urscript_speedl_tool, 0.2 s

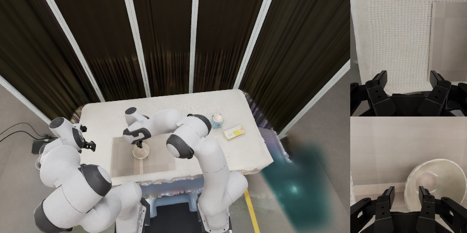R -272 1197 553, 2 98 -17, 11 -18 -98, 42. L -562 1048 441, 1 100 0, 99 -1 11, 72. Camera 1256, -2 84 54, 100 3 0

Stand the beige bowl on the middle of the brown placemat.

speedl(in_tool([-0.001, 0.001, -0.078, 0.00, 0.00, 0.00]), a=5) # right
rq_move(87) # right
speedl(in_tool([0.000, 0.000, 0.000, 0.00, 0.00, 0.00]), a=5) # left
rq_move(38) # left
